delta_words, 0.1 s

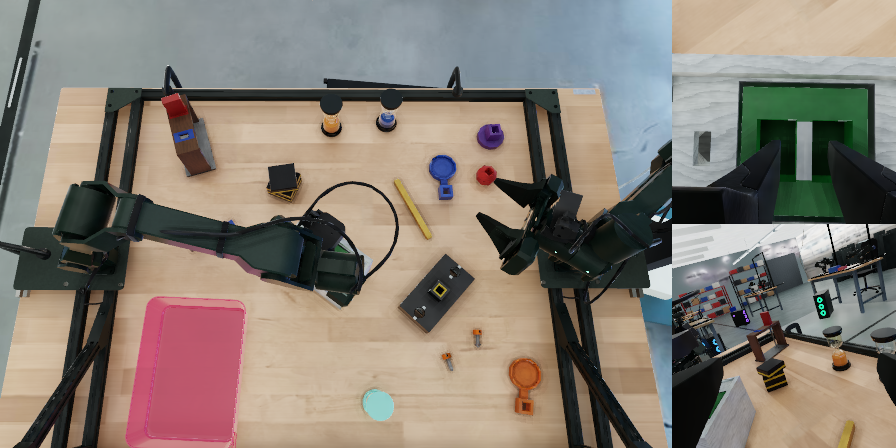R 251 727 275, -84 -4 53, 50 28 82, 80. L -31 838 208, 22 92 31, 80 2 -60, 25. Camera 932, -1 95 31, 100 1 0

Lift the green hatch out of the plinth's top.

L right 1 down 6 away 2 tipaway 0 close 1
